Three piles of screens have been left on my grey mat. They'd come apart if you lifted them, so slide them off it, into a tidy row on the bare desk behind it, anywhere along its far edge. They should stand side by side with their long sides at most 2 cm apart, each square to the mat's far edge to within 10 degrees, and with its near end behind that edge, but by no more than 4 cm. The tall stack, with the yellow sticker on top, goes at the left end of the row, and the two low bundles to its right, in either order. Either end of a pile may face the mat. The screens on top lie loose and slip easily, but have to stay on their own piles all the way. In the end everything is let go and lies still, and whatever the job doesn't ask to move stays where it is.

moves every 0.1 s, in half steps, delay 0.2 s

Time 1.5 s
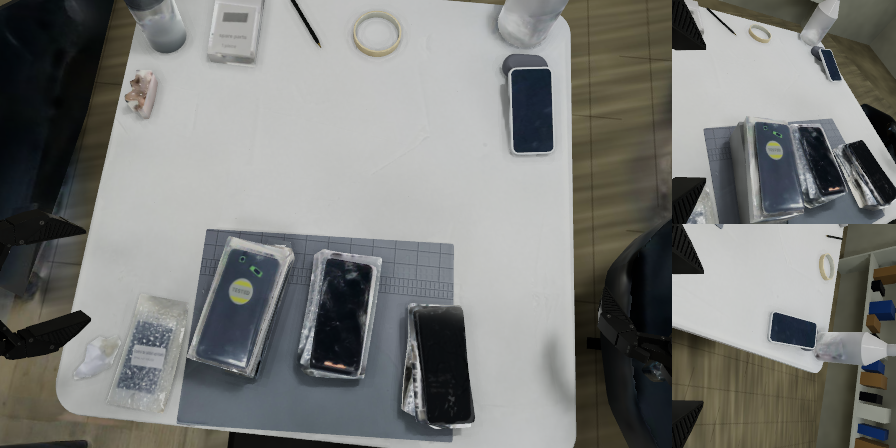C574 R602697286486558580598498519108e585684161 L428673284566565538491556418108e391664186

L542530506512544535500
L544528505514546533500e466436564
L544530505514546533500e470428568
L544536501512546533500
L546534501512546533500
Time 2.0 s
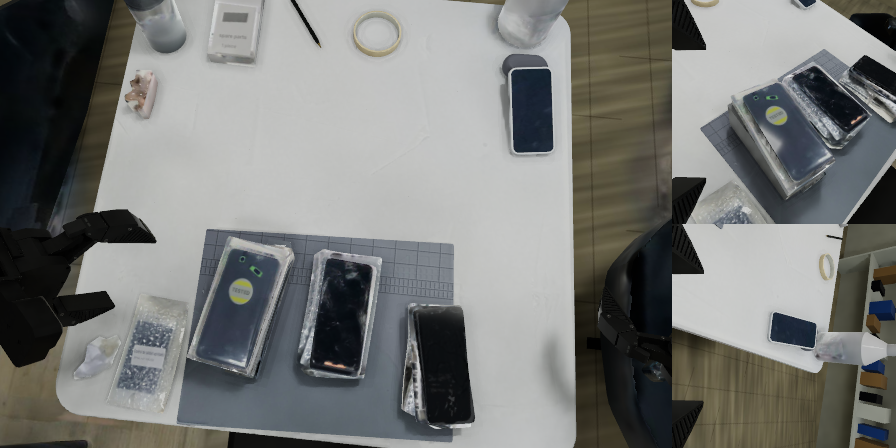C574 R602697286486558580598498519108e585684161 L440682286551583520438552441108e381647203

L546534501514544533500
L546534501514544533500
L548536499514544533500
L546536501514542533500
L548540497514540533500
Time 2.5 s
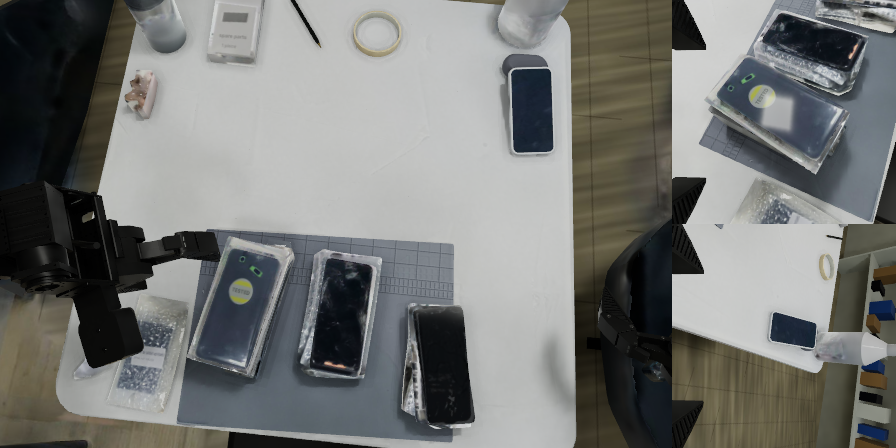C574 R602697286486558580598498519108e585684161 L452690288531594516408534479108e379624223

L548540497516540533500
L546534495512536527500
L542530496509530522500
L528520498507520516500
L520514495505512510500
